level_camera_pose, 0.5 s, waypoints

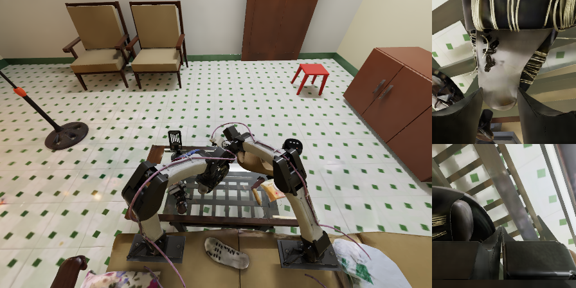R 51 782 531, -44 88 20, 49 4 87, 0. L -64 751 372, -7 96 26, 89 18 -43, 46. Camera 899, -1 76 65, 100 1 0
R513696383456588520549504587000 L484688343493596526589518457046

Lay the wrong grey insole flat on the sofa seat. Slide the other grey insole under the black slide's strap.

R512695383455587520549505587000 L487686346496596529589517458002
